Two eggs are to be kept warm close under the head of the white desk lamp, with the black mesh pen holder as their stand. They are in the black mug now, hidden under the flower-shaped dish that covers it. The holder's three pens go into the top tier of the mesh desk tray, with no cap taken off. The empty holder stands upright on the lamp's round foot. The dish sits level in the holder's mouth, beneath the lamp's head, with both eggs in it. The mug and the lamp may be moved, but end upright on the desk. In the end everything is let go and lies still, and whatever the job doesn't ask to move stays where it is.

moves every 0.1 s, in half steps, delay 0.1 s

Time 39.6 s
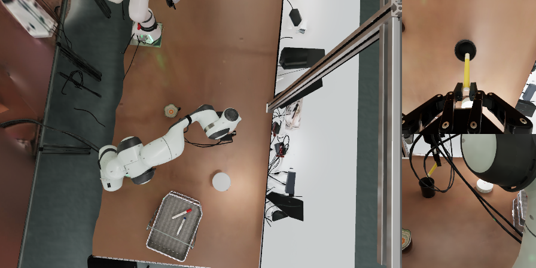C584 R536827278500599486600501504013e428734244

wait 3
R480496482497516496490
R458490464494532493490
R445486452494536491490
R446486456496536493490
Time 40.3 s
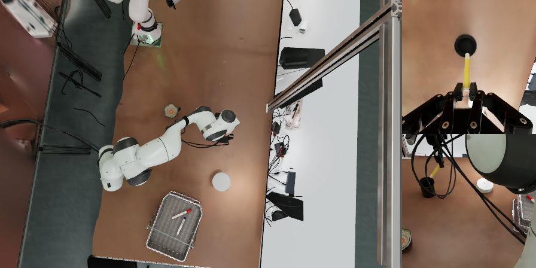C584 R530825273501599483599497488013e424730243

R450492457496536493490
R451492459496536493490
R449490460494536493490
R448490458494536493490
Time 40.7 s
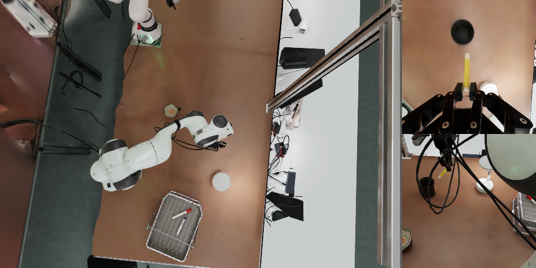C584 R520823264501598479592491461013e413723240

R450490457496536493490
R448490458496536493490
R450490457496536493490
R454492454494536493490
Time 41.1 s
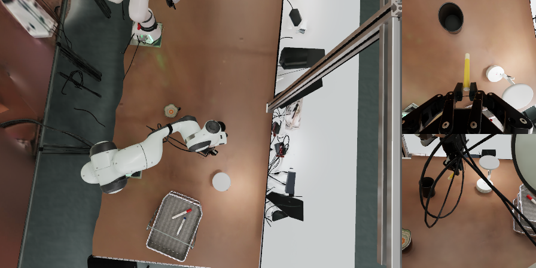C584 R509820255500597476577484438013e404718237

R456494454494536493490
R455494452494536493490
R457494450494534491490
R459494449494534489490
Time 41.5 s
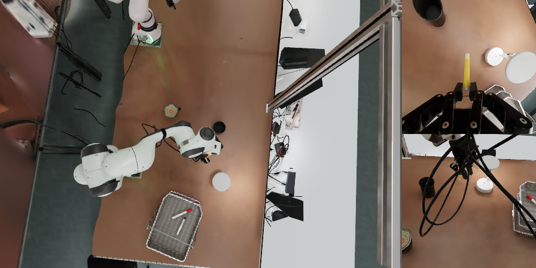C584 R500819245498596472555478420013e395715235

R461496449493534487490
R463498448493534485490
R466498446493534485490
R466498446493534485490
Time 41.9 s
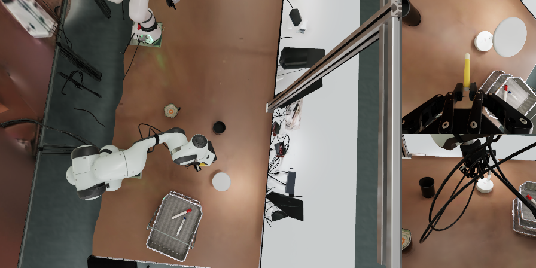C584 R492818234499595468530469410013e386713233

R468498445493534487490
R468502445493532487490
R470502443493532487490
R468500443493534485490
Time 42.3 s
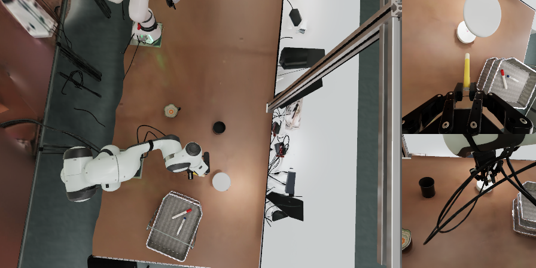C584 R485818222499593463502463407013e378713231

R468498443491534486490
R470500445491534488490
R472502445493534487490
R472502443493534485490
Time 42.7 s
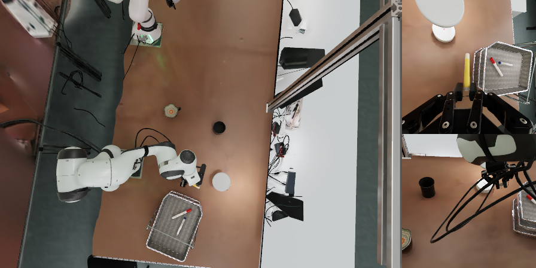C584 R478818210497591458474459413013e371713231

R469500441493532485490
R470502445493532487490
R476504442493534487490
R480506441491534488490
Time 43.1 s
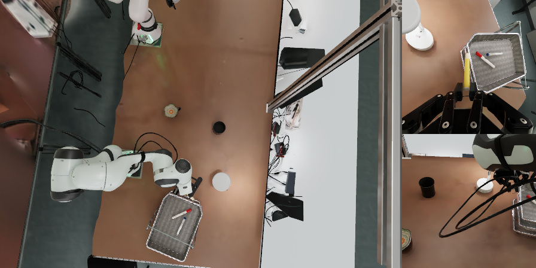C584 R472818198495589455448459425013e366713231

R480506441491534486490
R480506443490532484490
R482508442489530484490
R484510444487530484490
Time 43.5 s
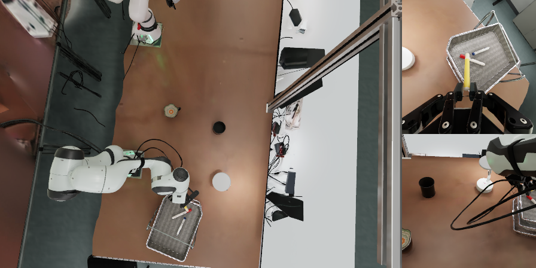C584 R467819185492587451427461444013e365713232

R488512443487532484490
R488512443489532484490
R490514441489530484490
R492512440487530484490
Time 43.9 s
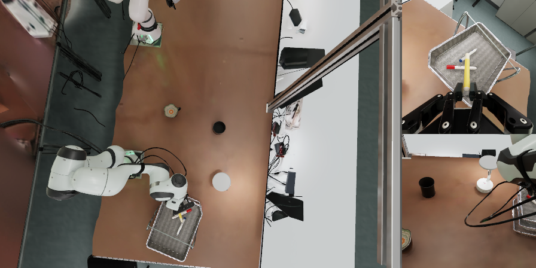C584 R464822174490583445412467467013e366713232

R492514440487532484490
R494516442487532484490
R496514442487530484490
R496514440489530484490
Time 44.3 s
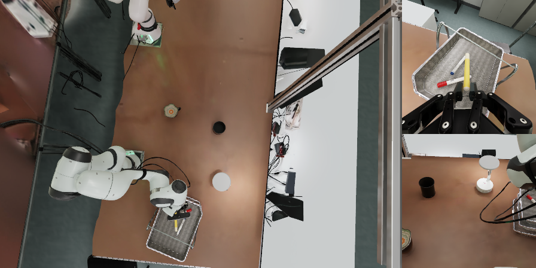C584 R462825161485579440403476492013e370713231

R494514440489532484490
R493514438487532484490
R496516444487530484490
R497518447489530484490
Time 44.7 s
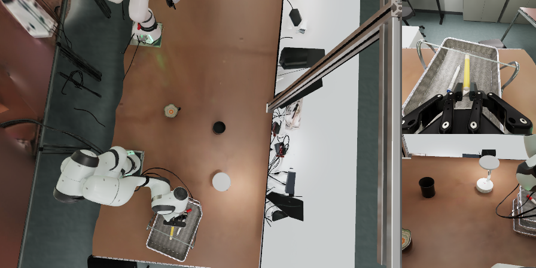C584 R460828149480576438402489518013e377713228

R494522452489526486490
R495526458490522490490
R498536472495510495490
R502538479
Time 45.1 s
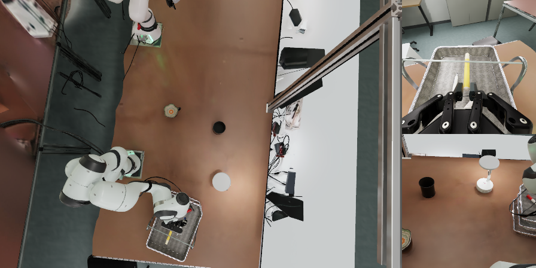C584 R458833140475573436407499536013e383713224

R500528488
R498522490
R501520494
R501522494
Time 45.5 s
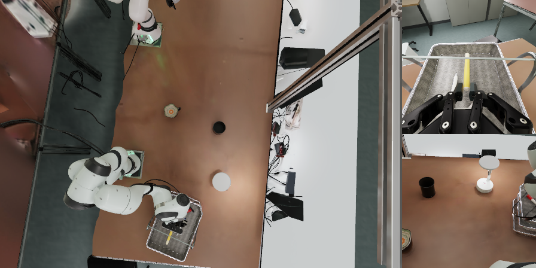C584 R458839138475573436407500536013e387714222

R501518494
R501512494
R501510496
R502512498
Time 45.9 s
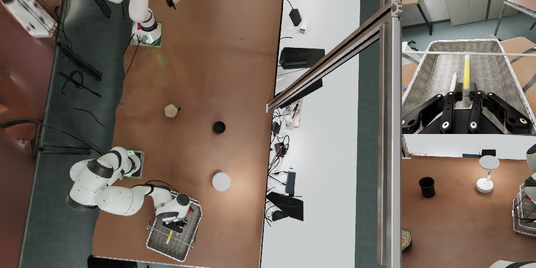C584 R458842138475573436407499536013e389715220

R502512498
R502510498
R501508496
R501502496500500498518
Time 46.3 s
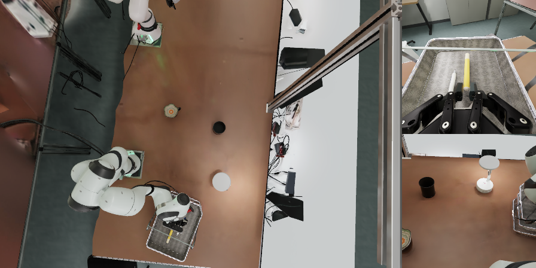C584 R458844138475573436407499536013e390715219

R501502496500500498518
R500502498500500500518
R500502500500500500512
R500500500500500500506
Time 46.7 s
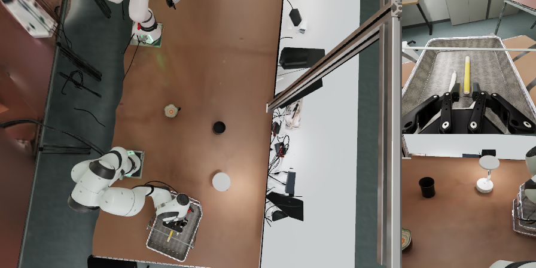C584 R458845137476573436407500536028e390715219

hold
hold
R504456509
R508410519
R512408540500496502500
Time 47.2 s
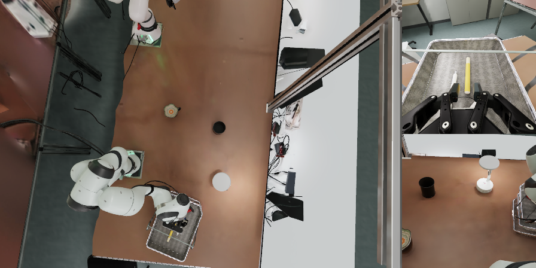C584 R459840138476573436407501536031e388715221

R513448554500490502500
R519494563500486500500
R521496563498484498500
R522494565498482498500
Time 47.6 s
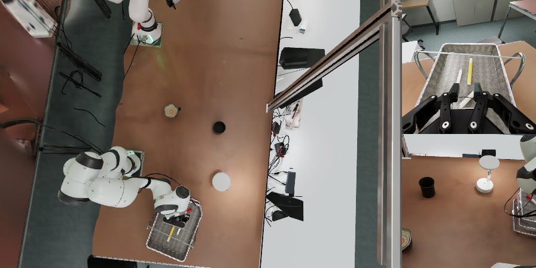C584 R463830149482573434404501528031e380713227

R522500565498482500500
R523500561498484500500
R521498563498484500500
R521498563498484498495
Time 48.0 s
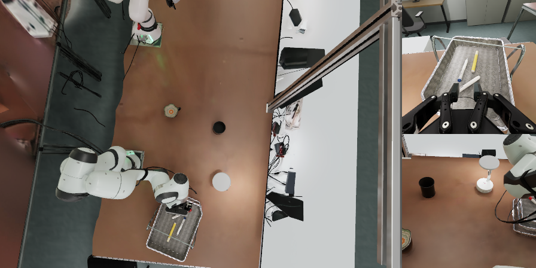C584 R469829163491572431401501514031e376712231

R520498565498484498495
R522500565500484498495
R523500563500484500500
R521498563498484500500
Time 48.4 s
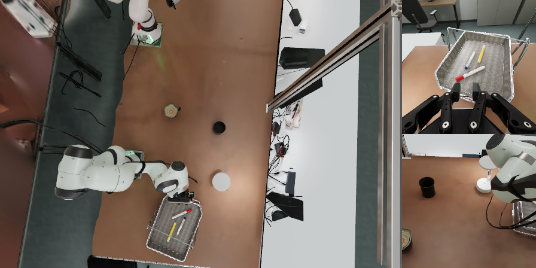C584 R474829176500571430400502502026e373712233

R522500565498484500500
R520498565498484498500
R521498563498484498500
R521498563500484498500
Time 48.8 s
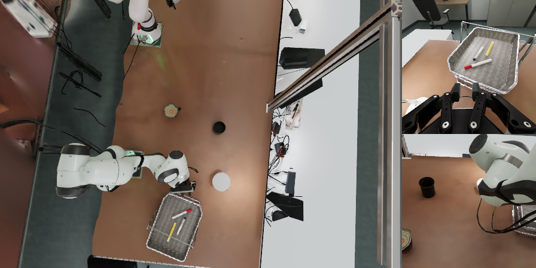C584 R479829190509570429401502489025e372713235

R523500563500484500500
R523500563498484500500
R524500565498484500500
R524500565498484500500
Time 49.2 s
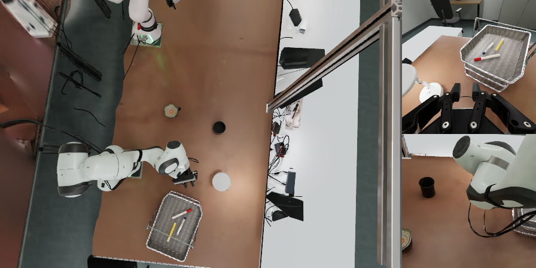C584 R484829204519569430403502476025e372713236

R525500560498484500500
R526500564498482498500
R526500564498484498500
R525500562498484498500
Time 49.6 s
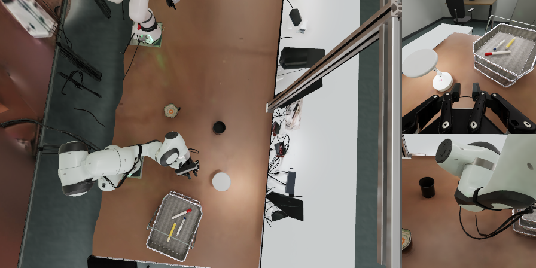C584 R489829218528568432407502464025e374713237

R527500562498484500500
R527500562498484500500
R526502564498484500500
R526504564498484498500
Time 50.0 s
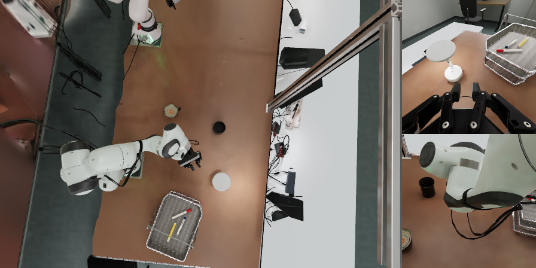C584 R495829231537567436412502452025e378713237

R525504562498484498500
R525508562498484498500
R525508562498484500500
R527512562498482500500
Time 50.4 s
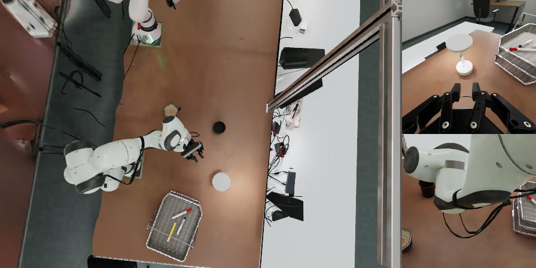C584 R500831245545566440419502441025e383713238

R527512562498482498500
R527516562500484498500
R525518562500484498500
R527518562498484500500
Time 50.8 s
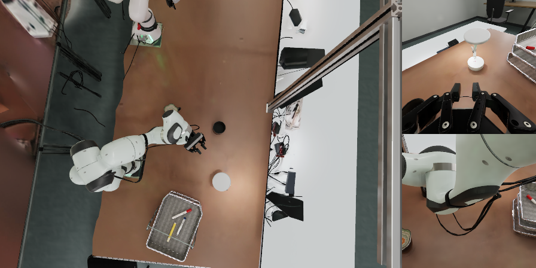C584 R505834258553565446427502431025e390714239

R525520560498484498500
R525520562498484498500
R527520560498482498500
R527520560498484498500
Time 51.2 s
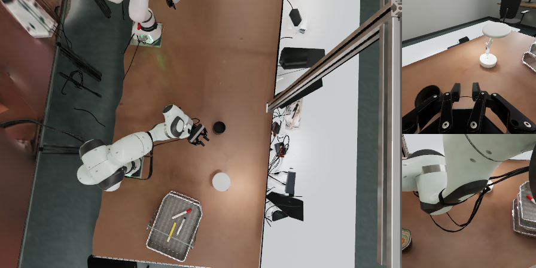C584 R510838272560565452437501422025e399717241

R527522560498484498500
R524522556498486498500
R520516545498488498500
R518510535498490500500
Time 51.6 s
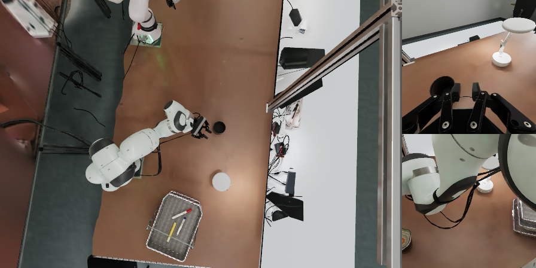C584 R515843284565564459447500415025e408720242

R510504518
R510504516500496500500
R508506519500494498500
R508508521500494498500
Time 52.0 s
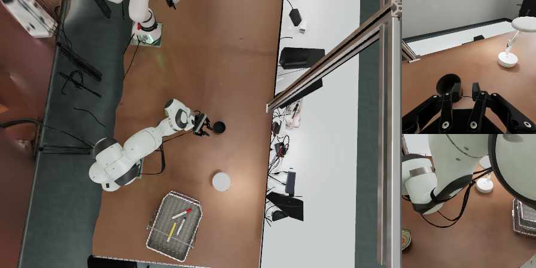C584 R517844288567564462451500413025e411722243

R507506515
R507504513498496500500
R507504515
R507504513500496500500
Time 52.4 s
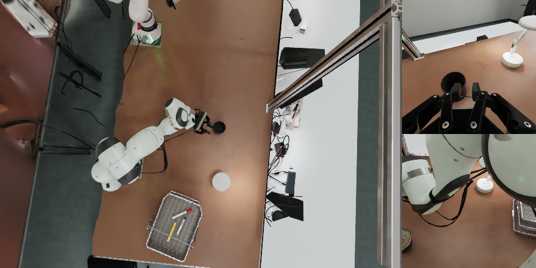C584 R518846292568563464454500411025e413723244

R508504511
R504502507
R503502504
hold
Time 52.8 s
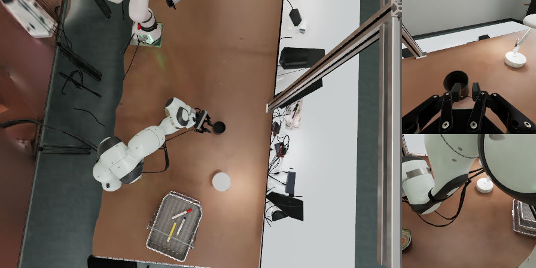C584 R519846294569563465455500411025e415725245

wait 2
R520514490
R539528480
R552542475
R551540479
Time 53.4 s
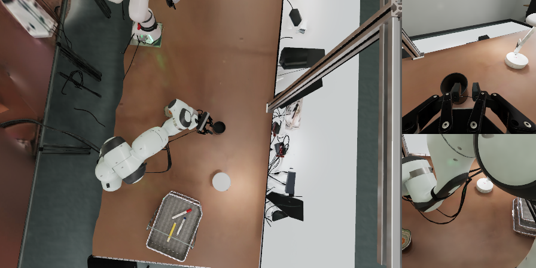C584 R524850291569563464454499411025e419727244

R534536487
R523538493
R512530498
R510518498
